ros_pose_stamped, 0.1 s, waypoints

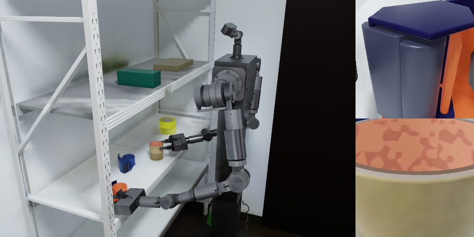R 420 64 80, 86 50 -14, 50 -86 0, 80. L 433 617 34, 98 2 -20, 2 -100 0, 53. Camera -332 1656 900, 35 -87 -34, -93 -37 0
right_pose: {position: {x: 0.4200, y: 0.0640, z: 0.0802}, orientation: {x: -0.728, y: -0.198, z: -0.634, w: 0.170}}
right_gripper: {position: 0.0800}
left_pose: {position: {x: 0.4333, y: 0.6169, z: 0.0340}, orientation: {x: -0.776, y: -0.009, z: -0.631, w: 0.004}}
left_gripper: {position: 0.0526}

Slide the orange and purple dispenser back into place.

right_pose: {position: {x: 0.4072, y: 0.0536, z: 0.0885}, orientation: {x: -0.728, y: -0.197, z: -0.634, w: 0.169}}
left_pose: {position: {x: 0.4084, y: 0.6159, z: 0.0406}, orientation: {x: -0.774, y: -0.006, z: -0.633, w: 0.002}}
left_gripper: {position: 0.0508}
